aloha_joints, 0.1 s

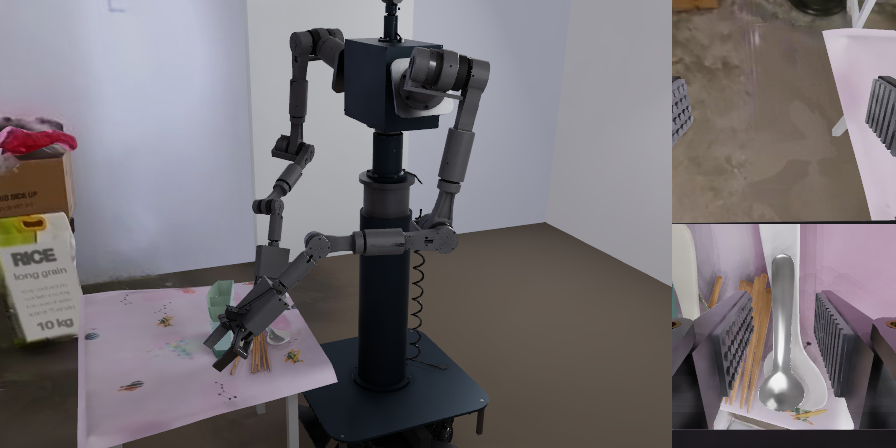R joints -88 99 59 -74 20 40 120, 354 -67 41, 26 41 -88, -96 -2 -29, 32. L joints 74 104 -95 -80 9 44 -19, 610 428 227, 75 -2 -66, 1 -100 3, 81. Torso joints 77. Base. Head 0 60. Camera 815 1651 967, -35 -87 -34, -93 37 0
[1.287, 1.822, -1.657, -1.394, 0.151, 0.769, -0.324, 1.00, -1.528, 1.720, 1.029, -1.293, 0.343, 0.697, 2.095, 0.40, 0.077, 0.000, 0.000, 0.000, 0.000, 1.045]

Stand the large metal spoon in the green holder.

[1.287, 1.822, -1.657, -1.394, 0.151, 0.769, -0.324, 1.00, -1.514, 1.718, 1.020, -1.269, 0.363, 0.681, 2.090, 0.40, 0.077, 0.000, 0.000, 0.000, 0.000, 1.044]
